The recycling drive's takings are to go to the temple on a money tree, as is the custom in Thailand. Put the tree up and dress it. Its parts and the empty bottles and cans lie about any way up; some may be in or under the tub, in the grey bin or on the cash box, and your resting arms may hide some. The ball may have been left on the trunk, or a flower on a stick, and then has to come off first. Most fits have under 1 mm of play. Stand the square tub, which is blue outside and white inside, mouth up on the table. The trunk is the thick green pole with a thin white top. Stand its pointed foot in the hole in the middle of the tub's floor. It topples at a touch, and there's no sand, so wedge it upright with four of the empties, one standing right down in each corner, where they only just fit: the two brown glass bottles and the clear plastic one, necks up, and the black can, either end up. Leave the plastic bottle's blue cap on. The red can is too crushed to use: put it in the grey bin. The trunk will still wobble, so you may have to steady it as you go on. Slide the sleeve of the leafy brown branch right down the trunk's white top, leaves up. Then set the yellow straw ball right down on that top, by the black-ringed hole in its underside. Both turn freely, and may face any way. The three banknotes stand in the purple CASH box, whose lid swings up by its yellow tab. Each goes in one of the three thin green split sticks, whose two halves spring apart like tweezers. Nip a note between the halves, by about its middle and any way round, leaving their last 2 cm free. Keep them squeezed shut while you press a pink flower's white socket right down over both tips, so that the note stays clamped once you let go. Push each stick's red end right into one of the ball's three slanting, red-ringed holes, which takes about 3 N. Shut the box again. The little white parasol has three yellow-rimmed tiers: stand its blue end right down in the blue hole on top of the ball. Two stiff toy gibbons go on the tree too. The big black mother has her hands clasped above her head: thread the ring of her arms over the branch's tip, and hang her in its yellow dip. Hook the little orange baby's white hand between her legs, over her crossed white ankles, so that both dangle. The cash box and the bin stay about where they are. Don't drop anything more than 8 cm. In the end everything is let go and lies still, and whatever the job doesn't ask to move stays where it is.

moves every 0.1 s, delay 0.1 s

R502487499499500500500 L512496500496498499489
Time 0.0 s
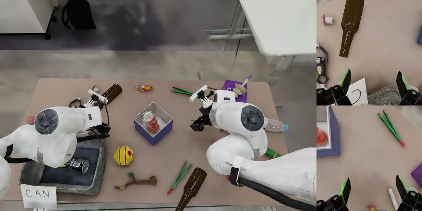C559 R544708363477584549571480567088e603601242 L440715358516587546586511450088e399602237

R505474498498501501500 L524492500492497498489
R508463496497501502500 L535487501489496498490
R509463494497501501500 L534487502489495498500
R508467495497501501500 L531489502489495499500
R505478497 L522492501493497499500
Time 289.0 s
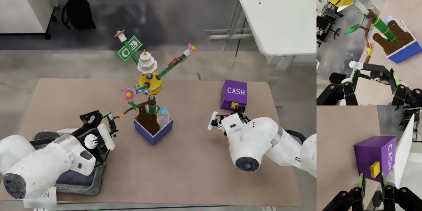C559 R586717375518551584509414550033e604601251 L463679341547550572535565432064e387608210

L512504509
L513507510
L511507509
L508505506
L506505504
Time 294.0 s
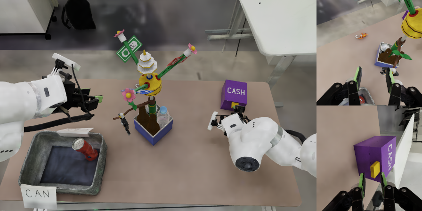C559 R586717375518551584509414550033e604601251 L451651350547571553584483448051e358616217

L499493515487489493500
L501494516487489493500
L501496518487489493500
L501498518487489494500
L502499518487488494500
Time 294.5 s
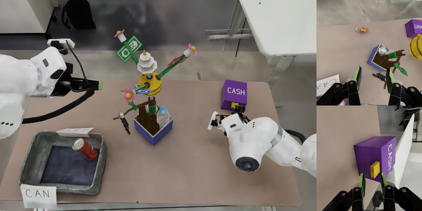C559 R586717375518551584509414550033e604601251 L451649358546577545589463473051e365610225

L504500519487488494500
L504502519488488494500
L504504520488488495500e524490518
L505505520488487495500e526491518
L506507521487487495500
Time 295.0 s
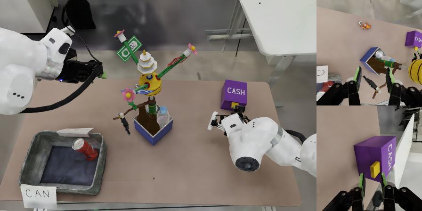C559 R586717375518551584509414550033e604601251 L453652367544582537587451504051e376605235

L506509521487487495500
L507510521487487496500
L508511522488487496500
L509514523488487497500
L509516523488486496500
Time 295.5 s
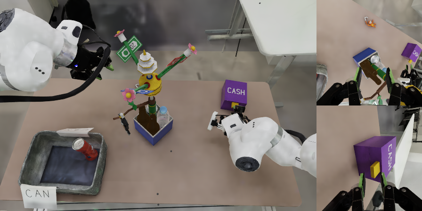C559 R586717375518551584509414550033e604601251 L457659378543586528578449537051e391603247

L510518523488486497500
L511518522488486497500
L511521523488486498500
L512521523489487498500
L507512514494492499500
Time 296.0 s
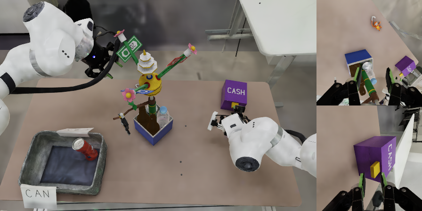C559 R586717375518551584509414550033e604601251 L463671389540589519562458566051e406605260

L507512514494492499500
L508516515491489498500
L507518516493492499500
L510520518494492500500
L510517514492489499500
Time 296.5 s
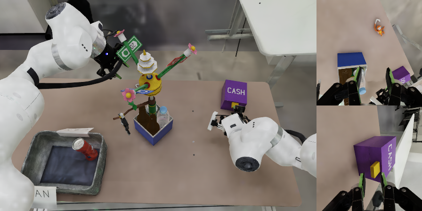C559 R586717375518551584509414550033e604601251 L468680396539591514551466579051e418611270

L507518514493490499500
L511522517494491500500
L512521515493490500500
L510521516493491500500
L511524517493490500500
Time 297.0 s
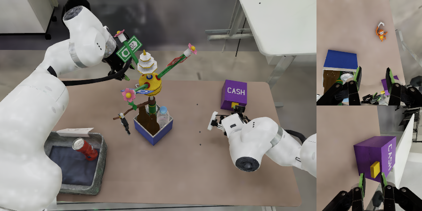C559 R586717375518551584509414550033e604601251 L473692402537592509537477590051e425618279

L512523515493489500500
L511523515493491500500
L512525516493491500500
L512525516493490500500
L511524515494491501500
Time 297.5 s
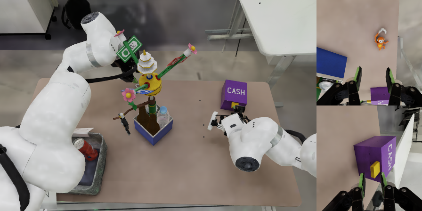C559 R586717375518551584509414550033e604601251 L479708410536593502518491598051e432630291

L508514510497494501500
L505510508497495500500
L505508506497495500500
L506513508497496500500
L506511508498496501500
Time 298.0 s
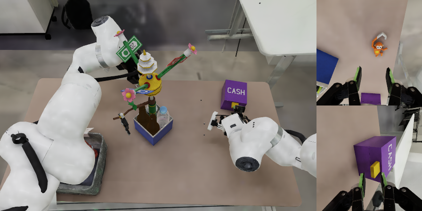C559 R586717375518551584509414550033e604601251 L483717414534594499509498600051e435639297

L504505506498497500500
L502502505
L501503505499498500500
L503504504499497500500
L503503504
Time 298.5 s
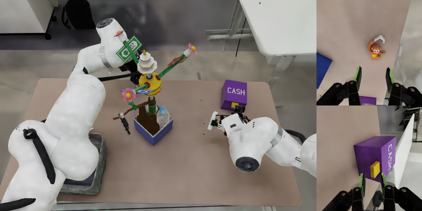C559 R586717375518551584509414550033e604601251 L484721415534594498504501600051e435644301

L502503504499498500500
L501501504
L501499502
L500497501
L499497501
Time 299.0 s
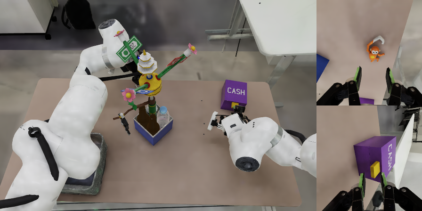C559 R586717375518551584509414550033e604601251 L485723416534594497503502600051e435647302

L499497501
L500497501
L500498500
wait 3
R494489498499498504500 L503507500
R487478496499495507500 L506515500
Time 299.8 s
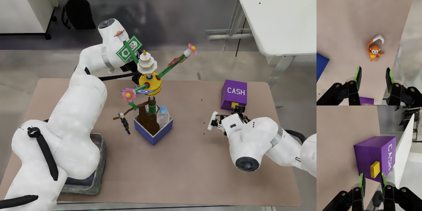C559 R585717374516552584511414551033e605601249 L485722416534594497502502600051e436647302

R481468494498493510500 L509521500
R479472491497493510500 L509520501502500500500
R477476492497493510500 L507516501
R475477492497494510500 L506514500
R473478491497493511500 L505513500
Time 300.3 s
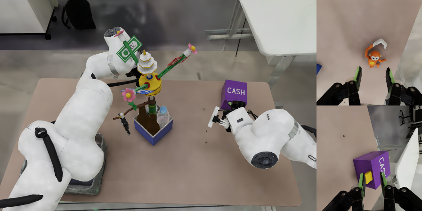C559 R573703370495557582519420556033e609602240 L489732416534594499502501600051e438649302

R474480491497493510500 L504512502
R472482491497493510500 L504509501
R470484490496494510500 L503507501
R470485490496494510500 L503506501
R470487491496493510500 L502504501500500499460
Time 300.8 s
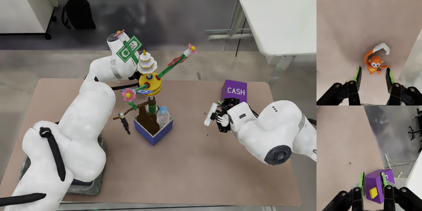C559 R560694365477560577526427564033e613602238 L491736416534594499502501600051e439651302

R468489490496493510500 L501503502500500499460
R469489490496493510500 L500501502500500500460
R469491489495493510500 L500501501500500500461
R469492489495493511500 L501501501500500500470
R470493491496494509500 L500501500500500500474
